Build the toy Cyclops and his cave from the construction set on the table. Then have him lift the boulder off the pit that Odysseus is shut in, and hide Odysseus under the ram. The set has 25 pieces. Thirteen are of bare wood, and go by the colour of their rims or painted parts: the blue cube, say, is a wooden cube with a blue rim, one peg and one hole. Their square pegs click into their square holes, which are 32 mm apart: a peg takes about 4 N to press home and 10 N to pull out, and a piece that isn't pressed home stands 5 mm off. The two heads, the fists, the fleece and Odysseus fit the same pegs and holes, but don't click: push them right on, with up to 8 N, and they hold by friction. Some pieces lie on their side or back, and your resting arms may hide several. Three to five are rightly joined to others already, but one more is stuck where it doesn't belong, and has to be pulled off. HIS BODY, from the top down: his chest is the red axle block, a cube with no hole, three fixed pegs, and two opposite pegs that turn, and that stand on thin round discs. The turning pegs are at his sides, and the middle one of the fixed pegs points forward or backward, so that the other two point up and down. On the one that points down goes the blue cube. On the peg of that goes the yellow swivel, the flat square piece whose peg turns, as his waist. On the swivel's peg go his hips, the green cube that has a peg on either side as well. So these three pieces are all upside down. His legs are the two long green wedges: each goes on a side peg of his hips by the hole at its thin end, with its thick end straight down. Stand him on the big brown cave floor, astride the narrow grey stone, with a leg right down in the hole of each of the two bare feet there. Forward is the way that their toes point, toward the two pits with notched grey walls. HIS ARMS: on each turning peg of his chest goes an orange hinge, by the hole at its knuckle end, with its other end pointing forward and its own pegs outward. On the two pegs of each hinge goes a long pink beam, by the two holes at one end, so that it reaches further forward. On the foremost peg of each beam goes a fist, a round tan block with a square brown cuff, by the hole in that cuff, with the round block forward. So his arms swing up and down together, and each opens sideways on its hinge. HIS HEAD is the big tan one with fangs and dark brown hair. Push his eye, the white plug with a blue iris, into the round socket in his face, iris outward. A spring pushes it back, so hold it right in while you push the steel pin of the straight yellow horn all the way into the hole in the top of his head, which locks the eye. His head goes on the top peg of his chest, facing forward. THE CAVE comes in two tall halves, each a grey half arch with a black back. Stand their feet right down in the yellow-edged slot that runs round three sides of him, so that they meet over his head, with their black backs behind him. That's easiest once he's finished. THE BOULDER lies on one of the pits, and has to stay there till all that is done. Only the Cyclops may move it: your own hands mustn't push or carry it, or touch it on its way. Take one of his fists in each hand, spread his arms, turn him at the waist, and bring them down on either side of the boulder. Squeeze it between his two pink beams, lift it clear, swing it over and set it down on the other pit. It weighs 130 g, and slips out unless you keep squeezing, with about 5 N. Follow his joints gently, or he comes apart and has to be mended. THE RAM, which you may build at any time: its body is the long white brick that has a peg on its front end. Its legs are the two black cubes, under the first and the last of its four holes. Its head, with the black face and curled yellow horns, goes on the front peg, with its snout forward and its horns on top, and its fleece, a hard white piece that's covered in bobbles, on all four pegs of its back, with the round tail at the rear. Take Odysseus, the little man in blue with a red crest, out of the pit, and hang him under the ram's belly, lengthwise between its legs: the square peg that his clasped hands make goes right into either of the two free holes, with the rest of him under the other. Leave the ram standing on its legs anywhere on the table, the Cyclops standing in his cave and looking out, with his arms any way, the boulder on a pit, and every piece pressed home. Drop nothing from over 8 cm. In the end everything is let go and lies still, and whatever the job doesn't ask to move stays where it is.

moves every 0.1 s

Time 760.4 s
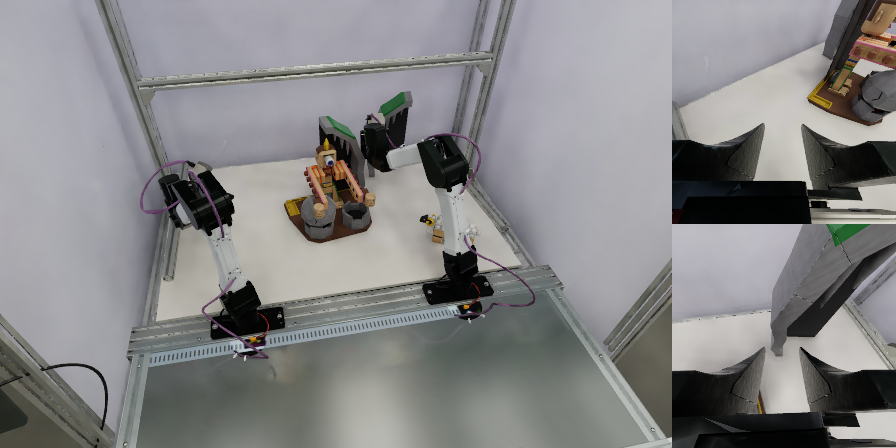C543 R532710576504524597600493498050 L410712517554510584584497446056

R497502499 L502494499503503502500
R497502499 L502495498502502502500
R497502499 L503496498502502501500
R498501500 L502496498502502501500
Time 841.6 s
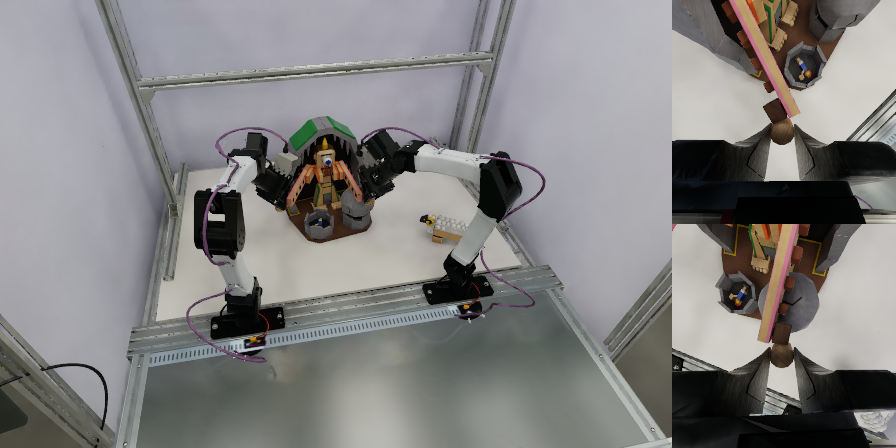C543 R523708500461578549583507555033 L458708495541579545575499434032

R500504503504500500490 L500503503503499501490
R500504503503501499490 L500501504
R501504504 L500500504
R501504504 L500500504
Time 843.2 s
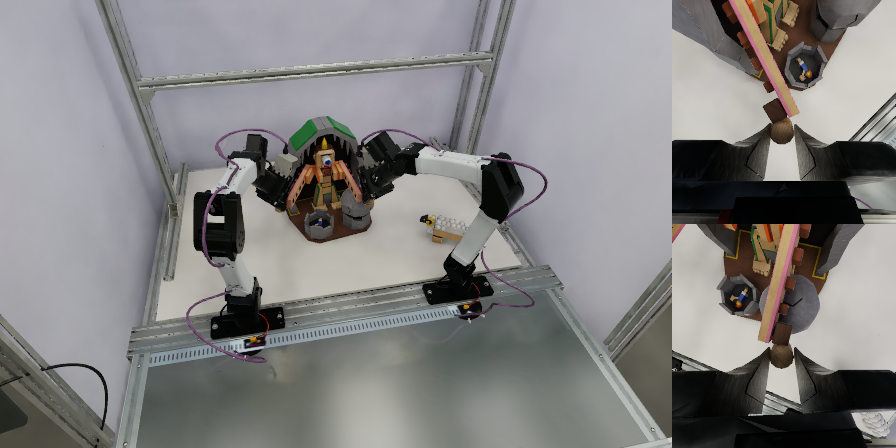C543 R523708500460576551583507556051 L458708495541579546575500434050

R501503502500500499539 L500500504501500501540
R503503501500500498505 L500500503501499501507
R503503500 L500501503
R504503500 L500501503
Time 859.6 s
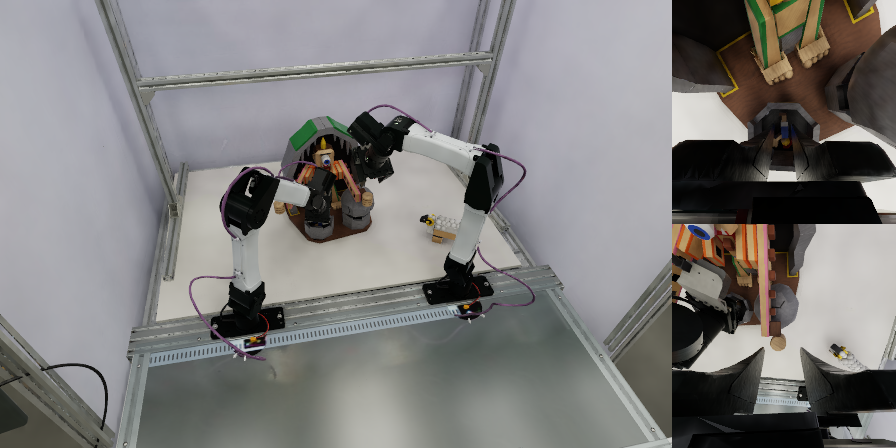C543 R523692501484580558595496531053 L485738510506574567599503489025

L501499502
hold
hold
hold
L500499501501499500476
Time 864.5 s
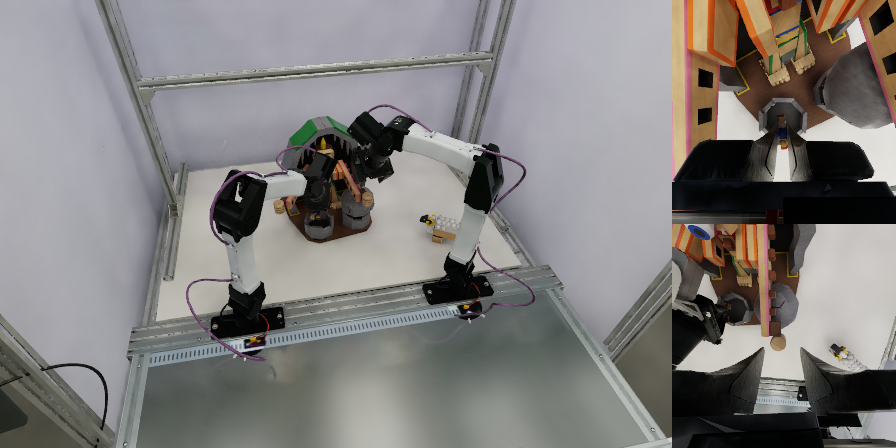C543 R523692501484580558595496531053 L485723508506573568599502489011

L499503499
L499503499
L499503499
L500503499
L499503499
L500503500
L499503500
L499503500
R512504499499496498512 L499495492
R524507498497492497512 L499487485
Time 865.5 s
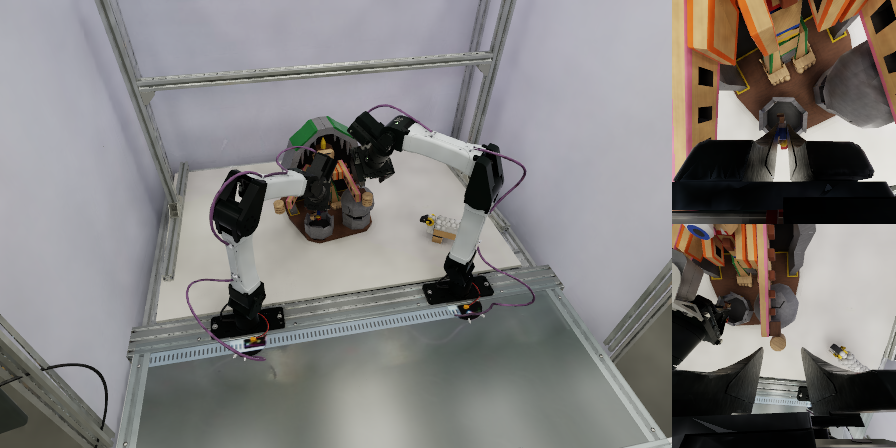C543 R524693501484580558595496531060 L485723507506573568599502489011

R535511496496488495509 L500482478500501503490
R540512492495485495500 L501481476501502504490
R536511490496483496500 L505489477503503509490
R532512489496482496500 L507497478505504512490
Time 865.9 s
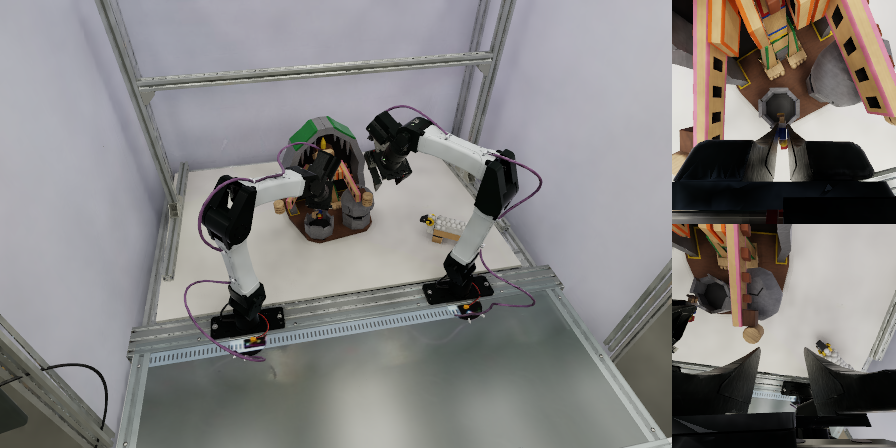C543 R535695501483583553592494538065 L487715501507571570599504486011

R530514489495482496500 L511505479508506517490
R529515490495481496500 L511509479510508520490
R529515490495482496500 L509513480511508523490
R529516490495482496500 L510513483513508524490
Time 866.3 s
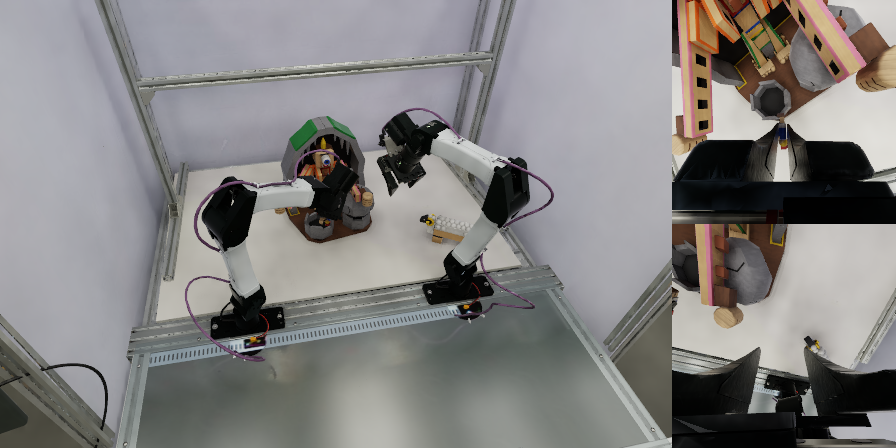C543 R546698500480586547587493549065 L495715493505566575596519477011

R527515489495482496500 L511511486515508525490
R527515488495482496500 L512512487516508525490
R527515487495482496500 L511516487516508527490
R527516486494482496500 L511517487515508527490
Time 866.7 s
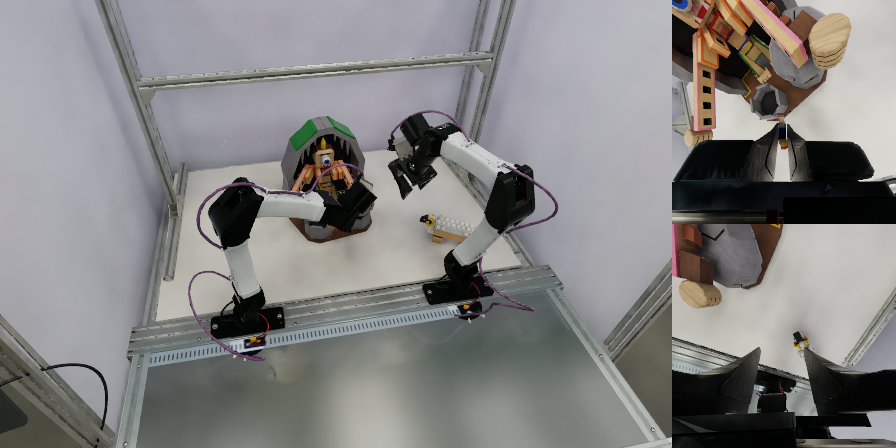C543 R556701499478588542580492560065 L503714486503553585586543470011

R527516485494483496500 L511515488516508527490
R526516485494483496500 L512513488516508527490
R524517484493483496500 L512513487517508527490
R524516484493483497500 L512512486517508527490
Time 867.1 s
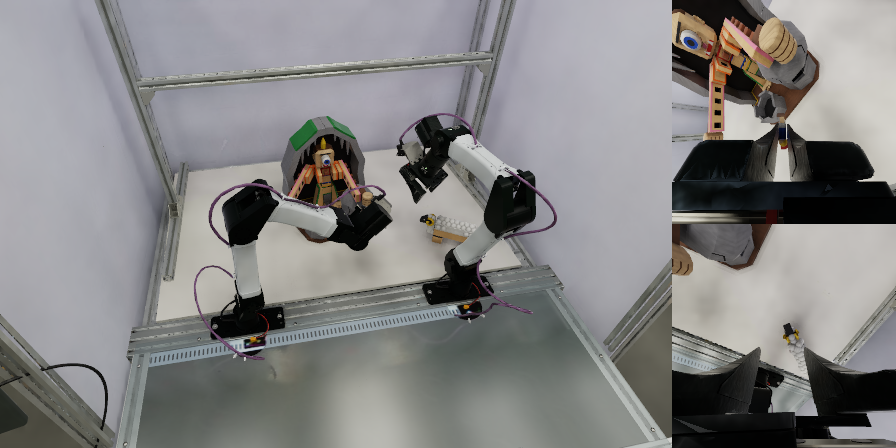C543 R564704498477590537574492567065 L509715481504542591573561469011

R523516484493484497500 L512512485517508527490
R522516484493484497500 L512511485517508526490
R521515483493484498500 L512511486516508525490
R520515483493484498500 L511510487516507525490
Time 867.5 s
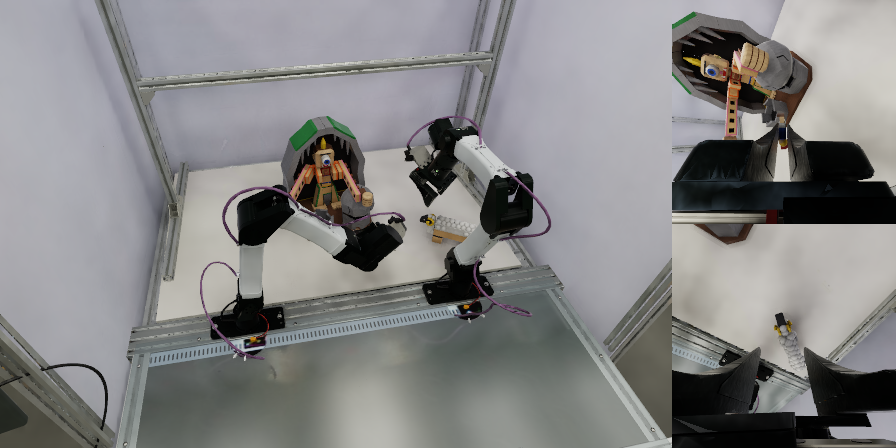C543 R573706497477592531566492574065 L517717474508527596553580472011

R520515483493484498500 L510509488515506523490
R519515483493484498500 L510509488514506522490
R519515483493484499500 L508509489512505520490
R519516483492485499500 L507509489511505519490
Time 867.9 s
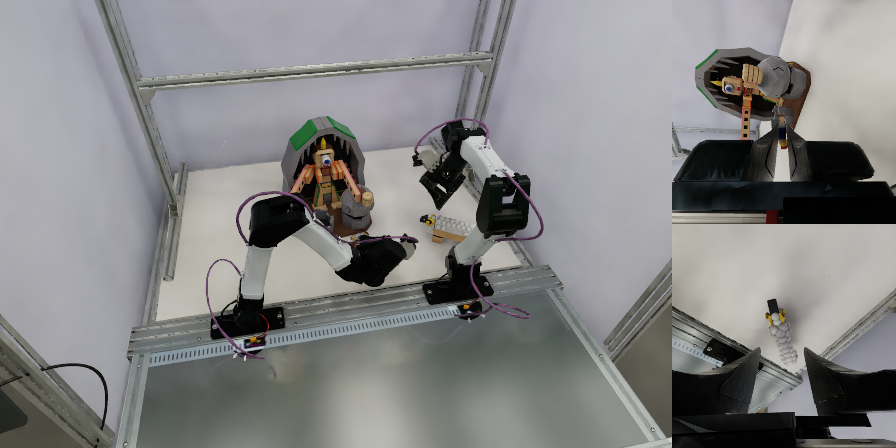C543 R581708496478594526559491580065 L523718470513517598536591479011

R518517482492485499500 L507509490511504518490
R516518483491485499500 L506509490510504518490
R514520483491485500500 L506510490510505517490
R512521484491486501500 L505509491509505517490
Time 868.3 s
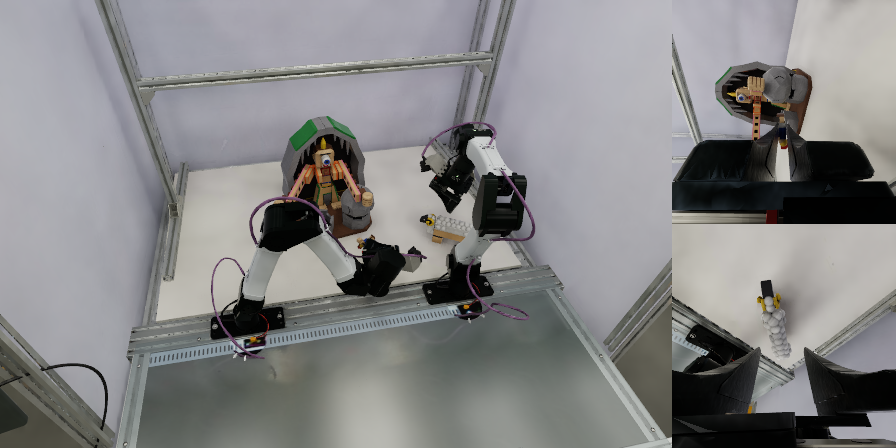C543 R589711495479595522552492585065 L527718466517510598524596486011

R506518484492489502500 L501509494507503513490
R502518485492490502500 L502509494507503513490
R499518486493491502500 L501509494506503512490
R499520487493492503500 L502511493506504513490
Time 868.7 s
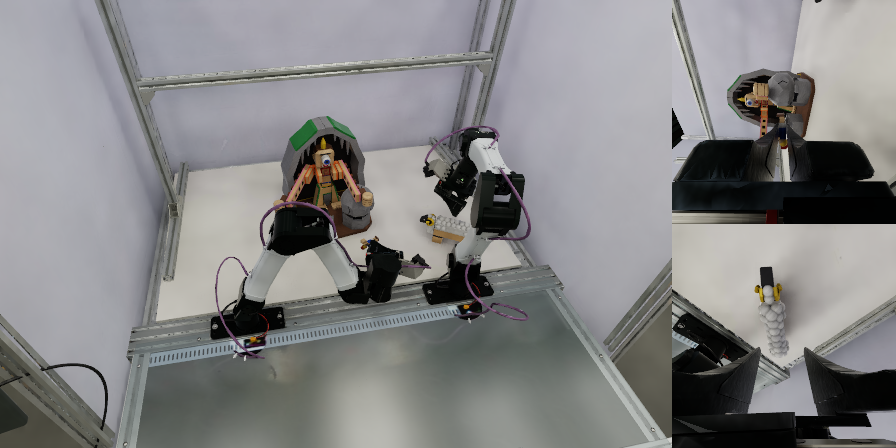C543 R592713494479596518546493589065 L530718464519505598516598492011

R499520487493494503500 L501512493506504513490
R498519490494495503500 L501511494506504513490
R496519491495495503500 L500512495505504512490
R496519492495495503500 L501512495505504512490
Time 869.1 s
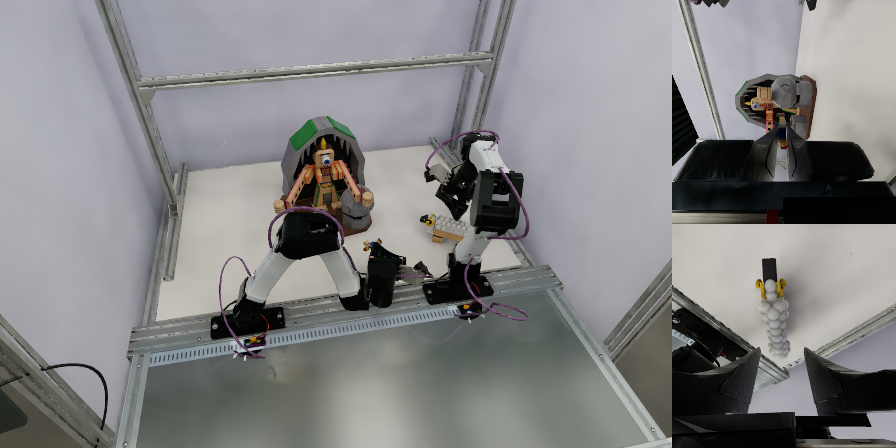C543 R593716493479597515543495590065 L532718462521502598509599496011

R495516492495496503500 L500511496504504511490
R495513492496497503500 L499512497503503509490
R494511492496497503500 L498512499502502508490
R494510491496497503500 L497512500502502507490
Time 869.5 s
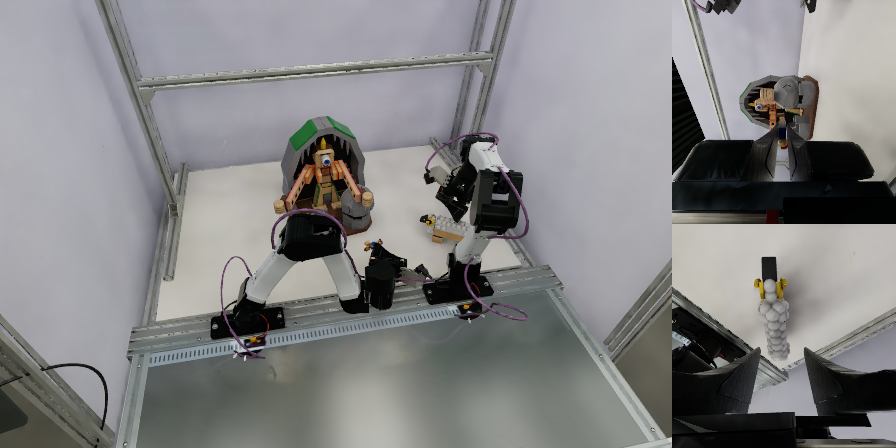C543 R593718493479597515543495590065 L532717461522500597507600498011

R494509491496497503500 L497514500501502507490
R494509491496498503500 L497514500501502507490
R494509490496498504500 L497514500501502507490
R494509490496498504500 L497514500501502507490
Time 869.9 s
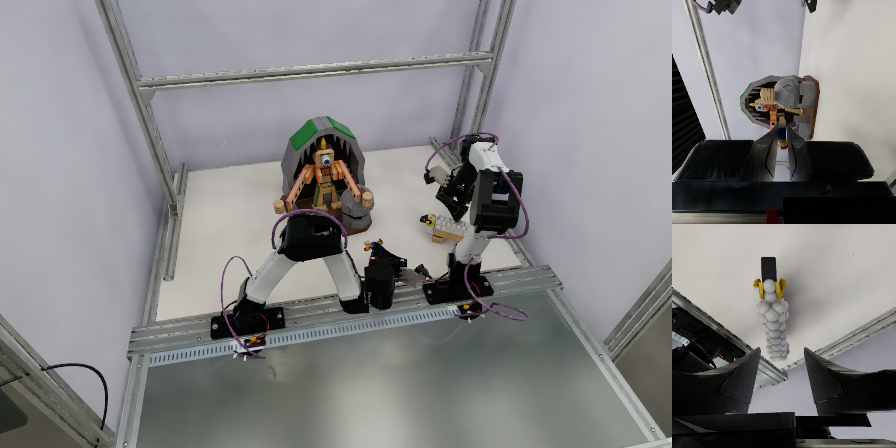C543 R593718493479597515542495590065 L532717461522500597506600499011

R494509490495498504500 L497514500501502507490
R494509490495498503500 L497515500501502507490
R493509490495498503500 L497515500500502507490
R493509490496498504500 L497515500500502507490
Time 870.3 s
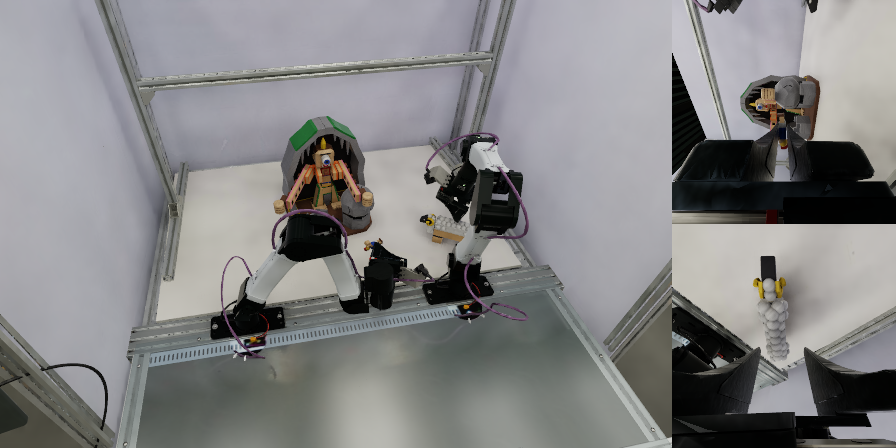C543 R594718493479597515542495590065 L532717461522500598506600499011

R493509490495498504500 L497515500500502507490
R493509490495498503500 L497515500500502507490
R493509490495498503500 L497515500500502506490
R492515491496496503500 L497515500500502506490
R492521491496495503500 L497515500500502506490
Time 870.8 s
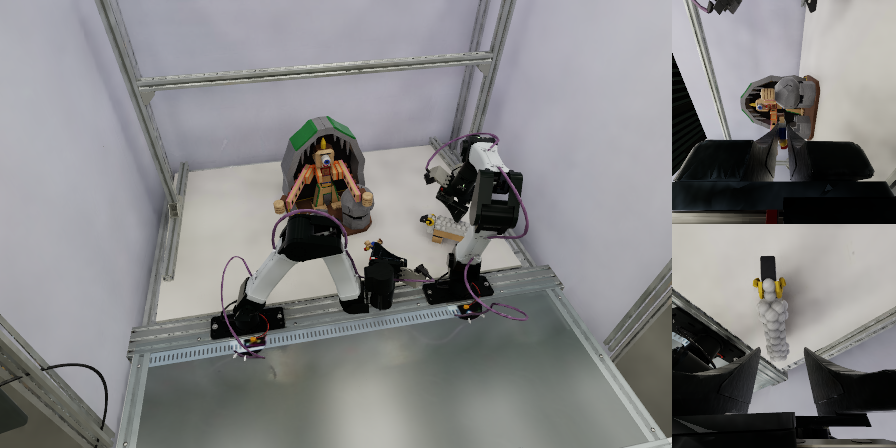C543 R594719493479597515542495590065 L532717461522500598506600499011

R491526492496494503500 L497515500500502506490
R490527493497494503500 L497515500500502506490
R490525495498495503500 L498514500500502506490
R490523495498496503500 L500511500500502504490
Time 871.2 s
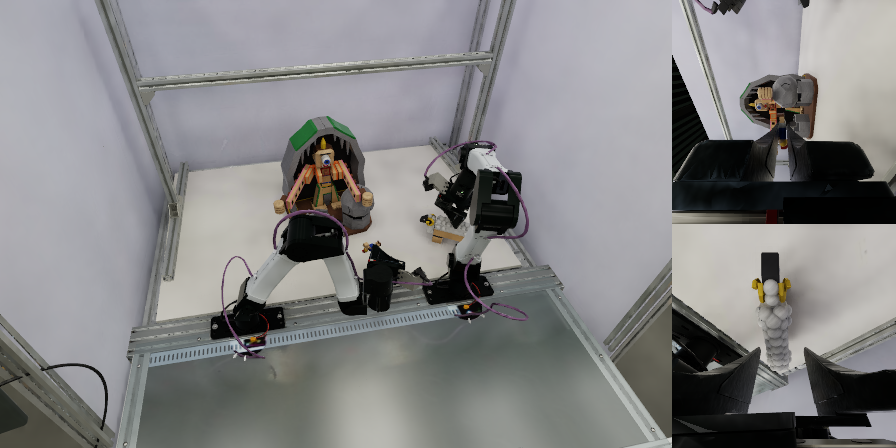C543 R593724493479597514541495591065 L531720461522501597502600499011

R490520495498496503500 L501505500500502502490
R491516495497496503500 L502502500
R491516494497497503500 L502502500
R491517493496497503500 L502501500
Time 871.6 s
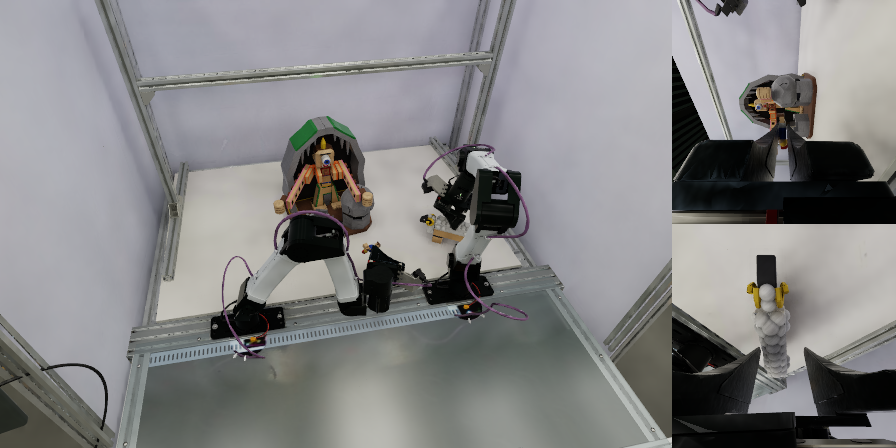C543 R593727494479597516540494591065 L531720461522501597501600499011

R490519491496497503500 L503501500
R490519491495497503500 L503501500
R490516491496497503500 L503501500
R491513491496497503500 L503501500
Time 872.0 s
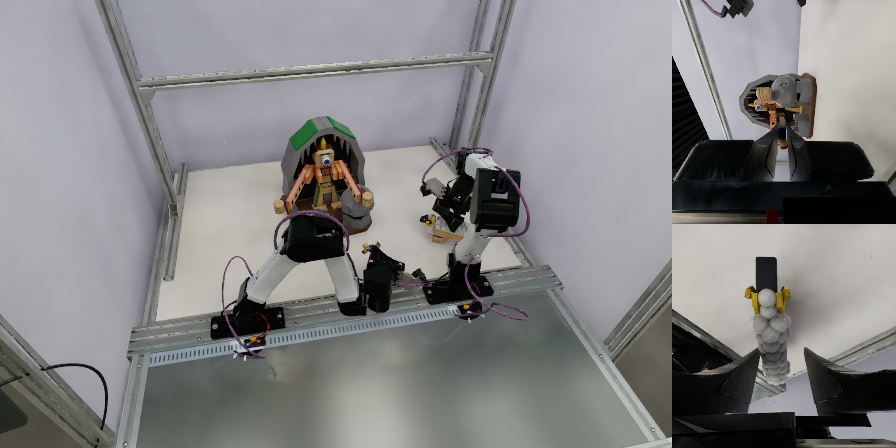C543 R593729494479597515539494592065 L531720461522501597501600499011

R492510490496498503500 L502501500
R492509489496498503500 L502501500
R492509489495498503500
R492509489495498503500
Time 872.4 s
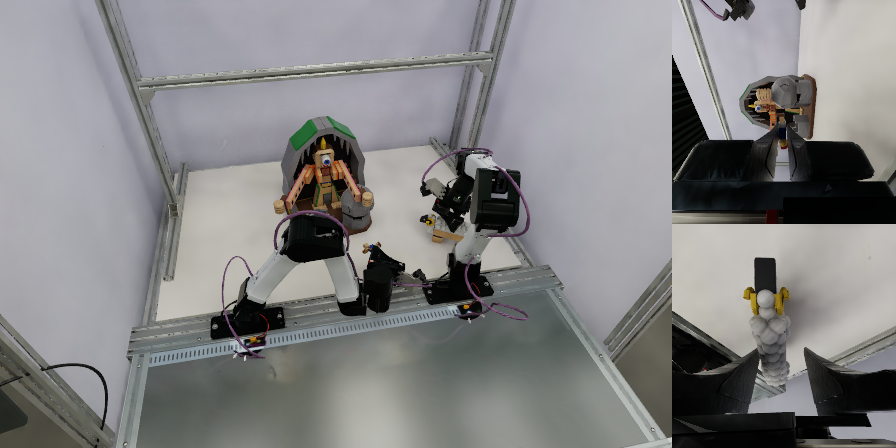C543 R593730494479597516539494592065 L531720461524501597501600499011

R492509489495498503500
R492509489495498503500
R492509489495498503500
R492508489496498503500
R494506492497498503500
R496502495
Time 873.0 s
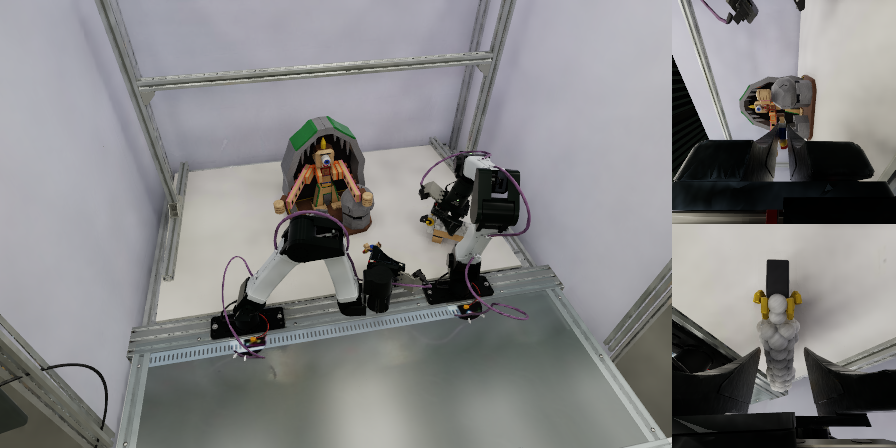C543 R591732492477597512538497592065 L531721461524501597501600499011

R498500497
R498500497
R499500497
R499500497
R499500497
R499500497
R499500497
R499500497
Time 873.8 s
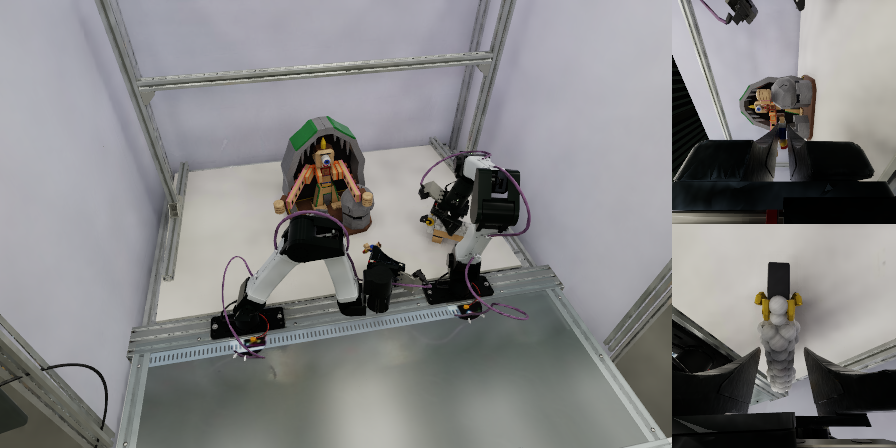C543 R591732492476596512538498592065 L531721461524501597501600499011

R500500498
R500500499499500500460
R500500498499500500460
R500500498499500500460
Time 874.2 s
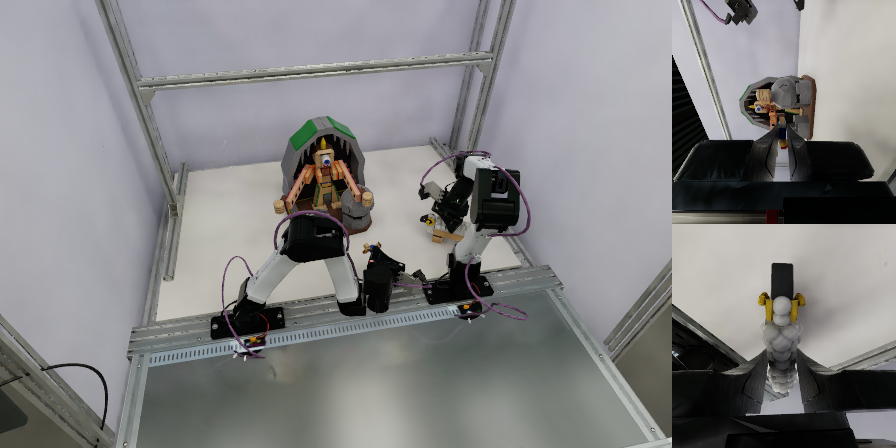C543 R590732492476596512538498593038 L531721461524501597501600499011

R501500499500500500463
R501500500500500500462
R500500500500500500462
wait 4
R498491500
R495481500500499500490
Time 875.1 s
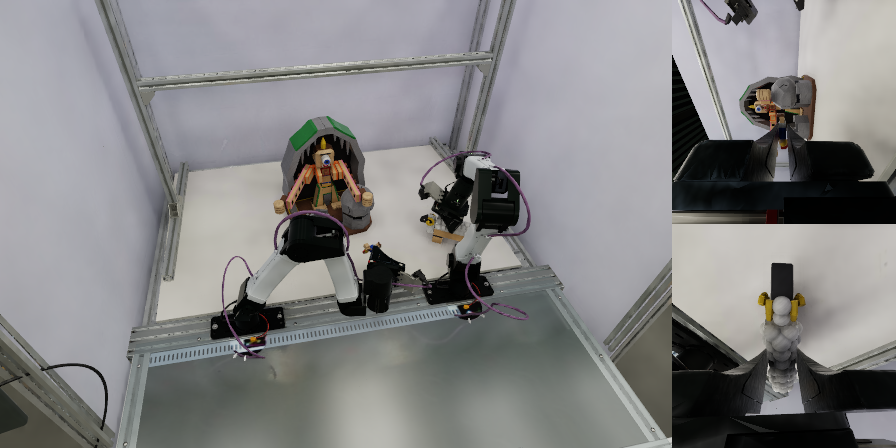C543 R590732492476596511537499593038 L531721461524501597501600499011

R487473498500496500490
R480466499501494500490
R470466499502492500490
R464468496502492500490
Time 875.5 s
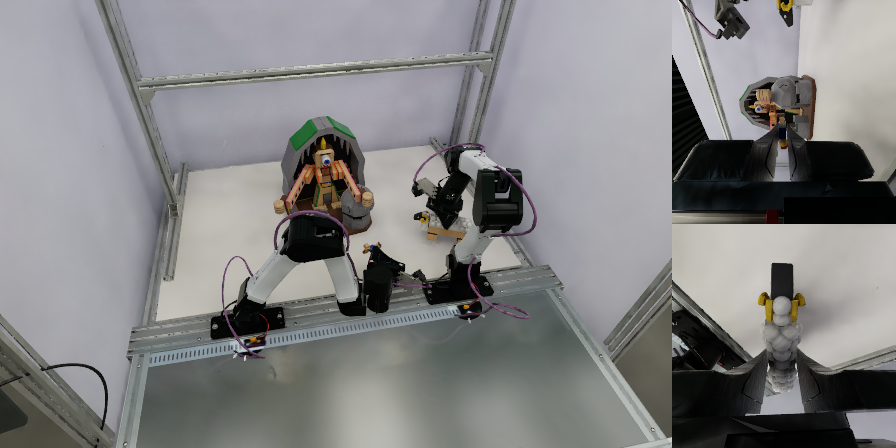C543 R583726490475596507527501596038 L531721461524501597501600499011

R471475496502495500490
R471477495502495500490
R469478496503495500490
R469478498504495500490
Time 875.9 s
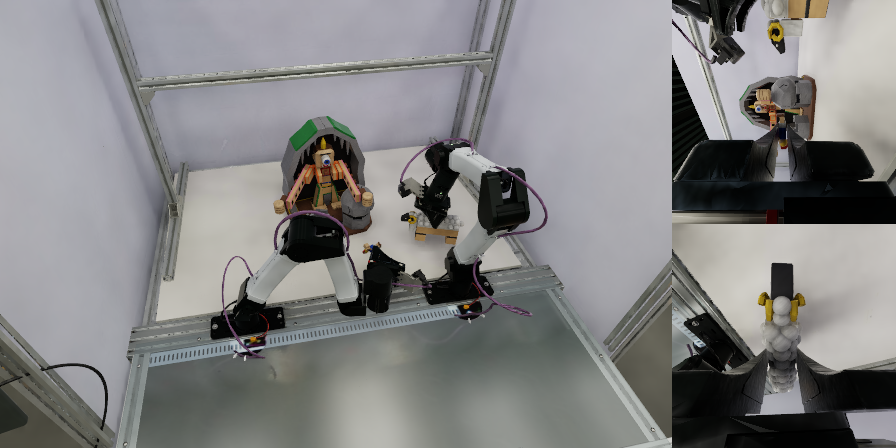C543 R573722487473596502515502599038 L531721461524501597501600499011

R465476498504494500490
R465476498504495500490
R467477499504495500490
R463479499503494499490
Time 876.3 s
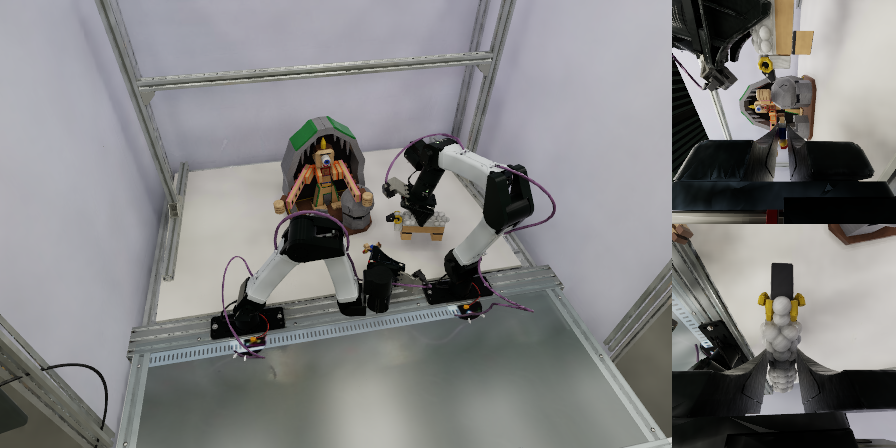C543 R561717484472596499502501600038 L531721461524501597501600499011

R463480499502494499490
R462480499503494499490
R460479499503493500490
R460478499503493500490
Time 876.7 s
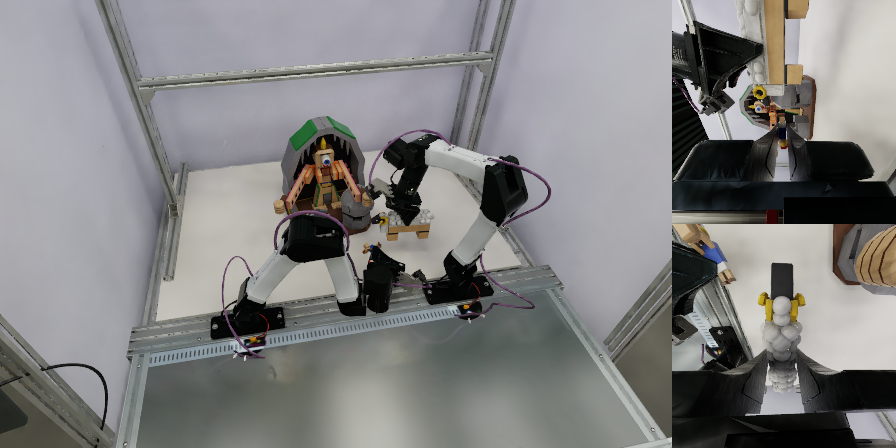C543 R551714481473596495491503600038 L531721461524501597501600499011

R459478499503493500490
R458478498504493501490
R459478497504492501490
R461479498504493501490
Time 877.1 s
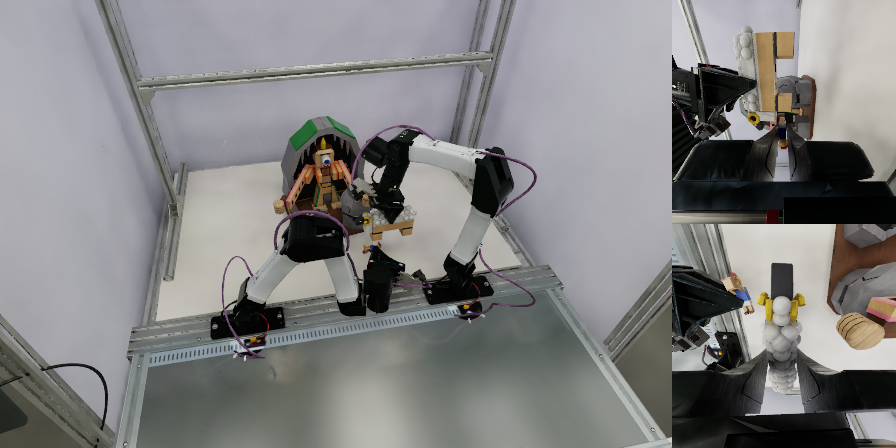C543 R538710478474596491478503597038 L531721461524501597501600499011

R471482501503496501490
R476485501503497501490
R481486501503498501490
R480485500503498501490
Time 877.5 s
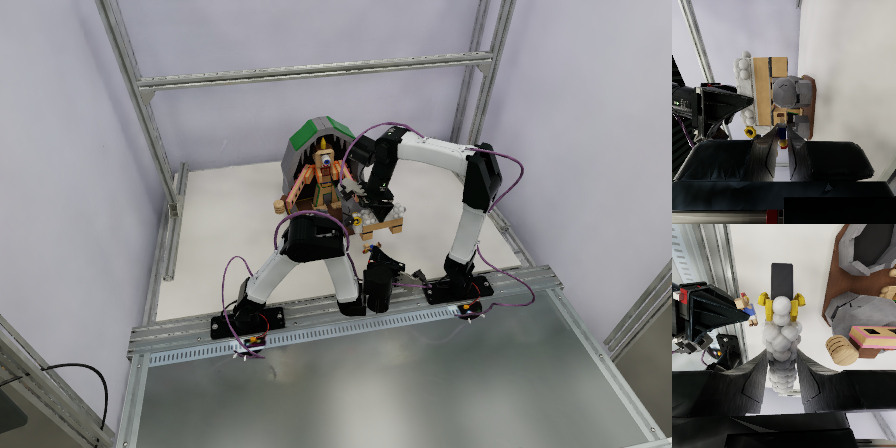C543 R529707476475596489469503595038 L531721461524501597501600499011

R480486500504498501490
R483487501503499501490
R486488502503499501490
R487488503503500502490
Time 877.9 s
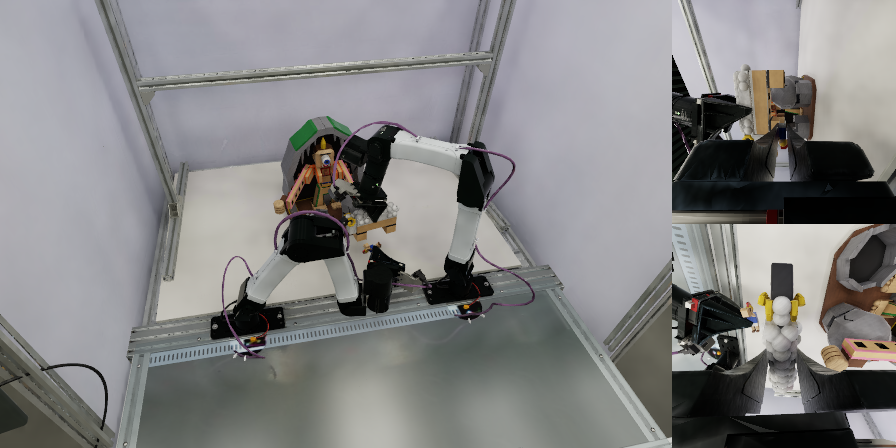C543 R525706475476596487465504594038 L531721461524501597501600499011

R488488503504500502490
R487488503504500502490
R487488503504500502490
R490490505504501502490
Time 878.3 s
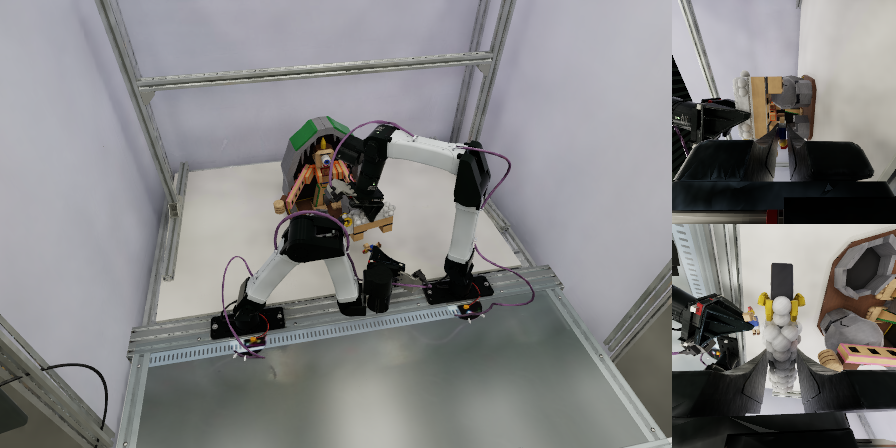C543 R522705474476596487463503593038 L531721461524501597501600499011

R493491505503501502490
R495491505503502502490
R495491506503502502490
R495491506504502502490
R495491506504502502490
R495490506504502502490
R495490506504502502490
R495490506504502502490
R494491506504502503490
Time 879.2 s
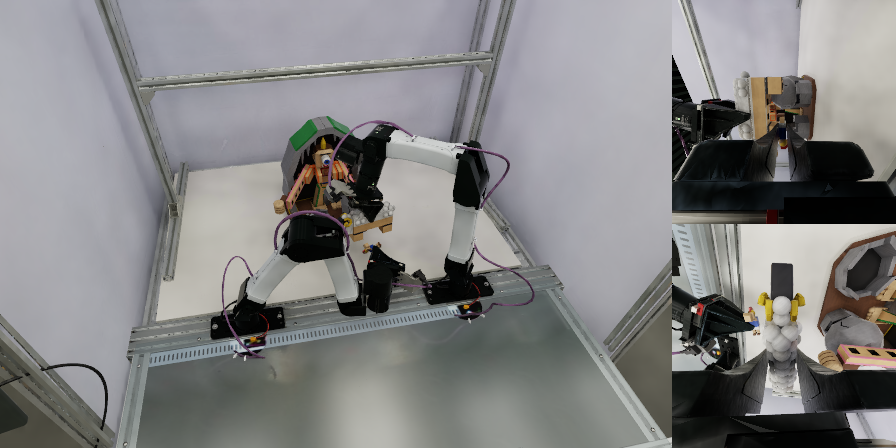C543 R522705474477596487462504593038 L531721461524501597501600499011

R494491506504502503490
R495492505503502502490
R495493505503502502490
R495493505503502502490
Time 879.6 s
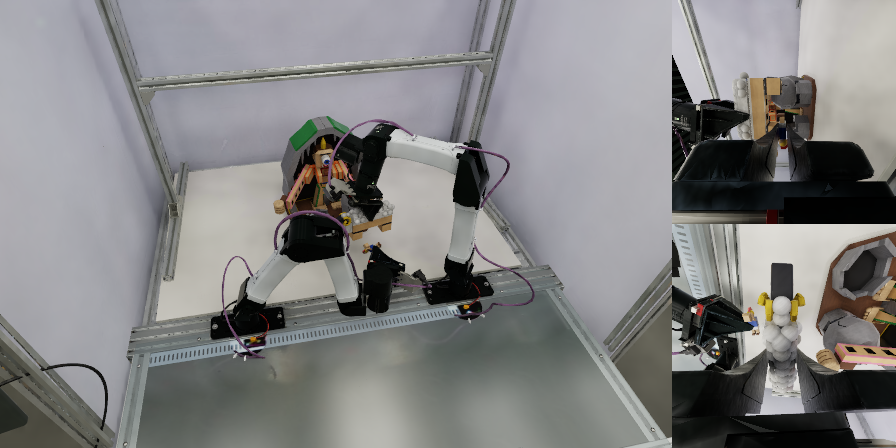C543 R521704474476596487463503593038 L531721461524501597501600499011

R496494504503502502490
R496494504503502502490
R496494504503502501490
R496494504503502501490
R496494504503502502490
R497495504502502502490
R497495504502502502490
R497495504502502502490
R497495504502502502490
R497495504502502502490
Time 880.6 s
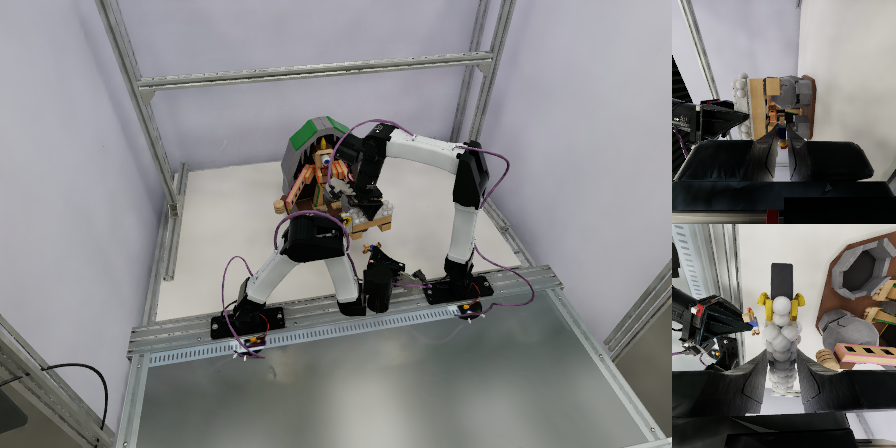C543 R521704474476596488463502593038 L531721461524501597501600499011

R497495504502501502490
R496494493502499502490
R496494481502496502490
R496494471502494502490
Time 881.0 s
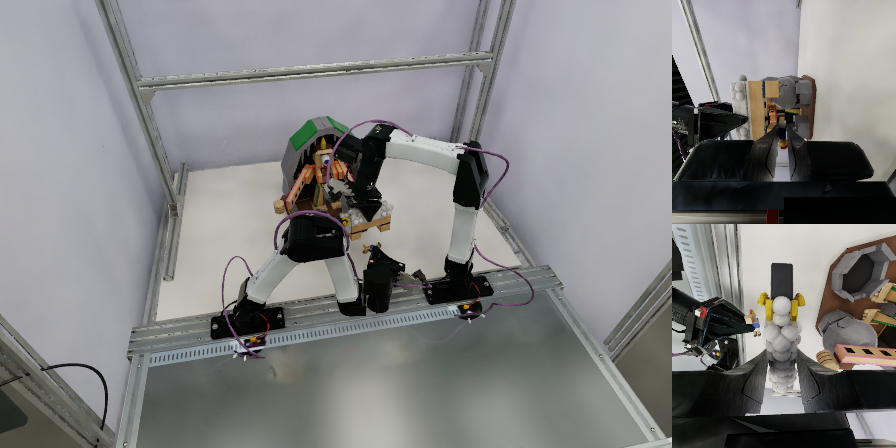C543 R520704472476596488461502592038 L531721461524501597501600499011

R497494468502493502490
R501494476502495502490
R506497482
R508500485
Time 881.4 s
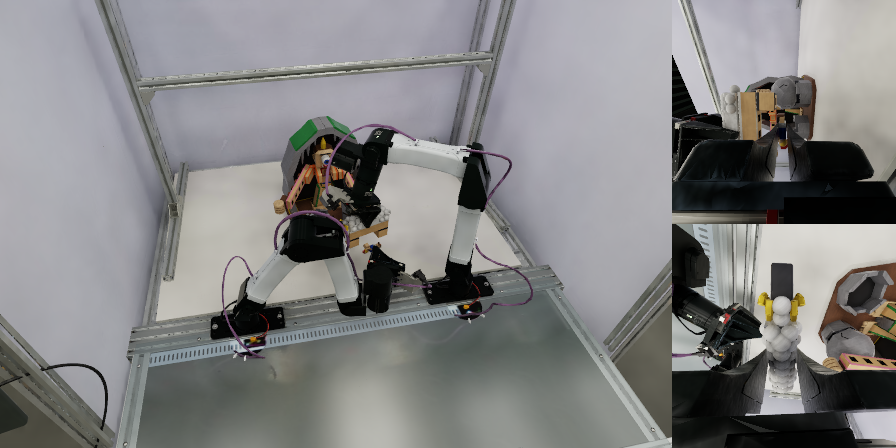C543 R519702464475596487455500589038 L531721461524501597501600499011

R509501486
R507500489
R505499492
R505500493
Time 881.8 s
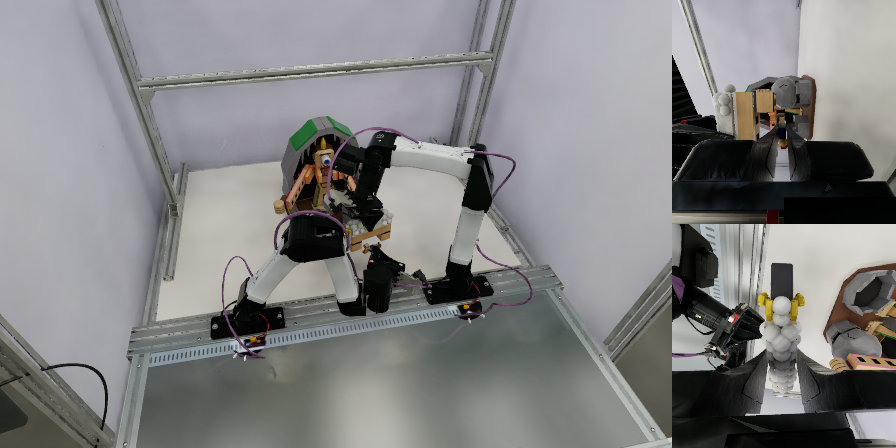C543 R520702461476596487455501590038 L531721461524501597501600499011

R505501491
R506501489
R506500489
R505500493
